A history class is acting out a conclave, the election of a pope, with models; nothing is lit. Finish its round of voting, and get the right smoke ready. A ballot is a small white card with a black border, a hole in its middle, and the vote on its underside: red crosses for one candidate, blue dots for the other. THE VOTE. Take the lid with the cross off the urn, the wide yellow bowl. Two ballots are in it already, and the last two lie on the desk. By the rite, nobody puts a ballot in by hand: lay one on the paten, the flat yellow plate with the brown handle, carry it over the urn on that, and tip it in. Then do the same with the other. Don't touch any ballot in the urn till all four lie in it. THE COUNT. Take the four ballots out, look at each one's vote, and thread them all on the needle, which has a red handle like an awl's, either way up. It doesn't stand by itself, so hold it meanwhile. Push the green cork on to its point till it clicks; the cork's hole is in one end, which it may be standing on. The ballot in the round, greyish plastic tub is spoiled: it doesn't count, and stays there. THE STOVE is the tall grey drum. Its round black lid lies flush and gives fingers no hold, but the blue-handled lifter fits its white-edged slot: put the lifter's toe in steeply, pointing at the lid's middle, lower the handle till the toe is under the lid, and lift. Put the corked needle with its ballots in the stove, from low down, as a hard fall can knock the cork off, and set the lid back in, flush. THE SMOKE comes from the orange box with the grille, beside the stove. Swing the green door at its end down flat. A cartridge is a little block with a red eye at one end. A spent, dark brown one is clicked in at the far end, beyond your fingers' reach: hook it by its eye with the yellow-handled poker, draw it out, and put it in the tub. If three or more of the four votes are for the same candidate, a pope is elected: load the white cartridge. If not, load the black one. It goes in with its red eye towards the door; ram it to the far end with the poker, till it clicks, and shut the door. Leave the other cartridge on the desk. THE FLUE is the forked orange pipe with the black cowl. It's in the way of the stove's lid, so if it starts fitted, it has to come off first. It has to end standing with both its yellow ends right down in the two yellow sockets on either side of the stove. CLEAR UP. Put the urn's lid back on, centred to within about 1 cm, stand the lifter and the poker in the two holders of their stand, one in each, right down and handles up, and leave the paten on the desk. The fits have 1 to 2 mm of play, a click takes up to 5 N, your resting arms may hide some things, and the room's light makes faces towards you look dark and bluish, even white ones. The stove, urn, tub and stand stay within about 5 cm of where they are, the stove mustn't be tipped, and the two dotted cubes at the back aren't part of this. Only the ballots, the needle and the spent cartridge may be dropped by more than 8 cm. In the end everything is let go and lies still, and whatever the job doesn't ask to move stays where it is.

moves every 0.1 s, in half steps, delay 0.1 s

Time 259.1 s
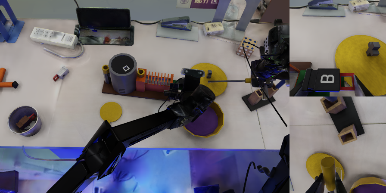C561 R598676366503597525496525403015 L547694374511549586599500487066

hold
hold
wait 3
L500500500501500499514
L500500500501500499511
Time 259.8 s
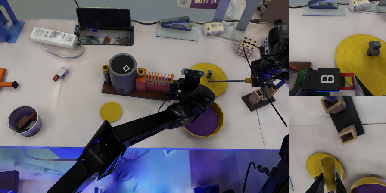C561 R598676366503597525496525403015 L547694374511549586599500487066

L500500500500500500509
hold
hold
hold
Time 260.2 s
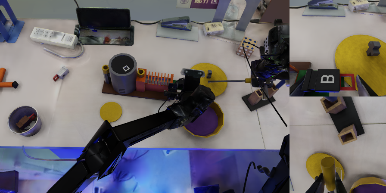C561 R598676366503597525496525403015 L547694374511549586599500487075

hold
hold
L499484487
L499468476
L496450467
